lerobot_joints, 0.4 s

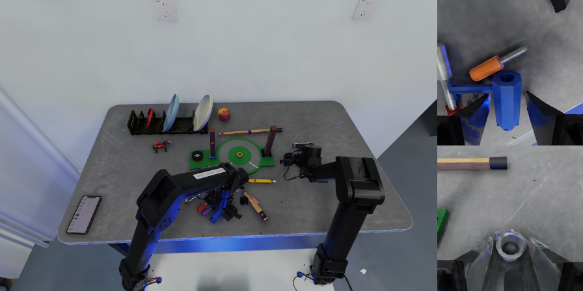R joints -6 112 51 25 -6 -4, 485 -332 18, 80 2 -60, 2 -100 0, 44. L joints -50 120 87 -67 1 -6, 216 29 14, -14 12 -98, -70 -71 1, 43. Camera -106 49 832, 63 -3 -78, -4 -100 1
{"right_j1.pos": -5.6, "right_j2.pos": 111.6, "right_j3.pos": 51.0, "right_j4.pos": 24.8, "right_j5.pos": -5.7, "right_j6.pos": -3.6, "right_grip.pos": 48, "left_j1.pos": -50.2, "left_j2.pos": 120.1, "left_j3.pos": 87.1, "left_j4.pos": -66.9, "left_j5.pos": 0.5, "left_j6.pos": -6.2, "left_grip.pos": 47}

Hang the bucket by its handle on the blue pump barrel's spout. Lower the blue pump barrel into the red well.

{"right_j1.pos": -5.5, "right_j2.pos": 111.8, "right_j3.pos": 50.8, "right_j4.pos": 24.8, "right_j5.pos": -5.6, "right_j6.pos": -2.9, "right_grip.pos": 48, "left_j1.pos": -50.2, "left_j2.pos": 120.1, "left_j3.pos": 87.1, "left_j4.pos": -66.9, "left_j5.pos": 0.5, "left_j6.pos": -6.1, "left_grip.pos": 48}
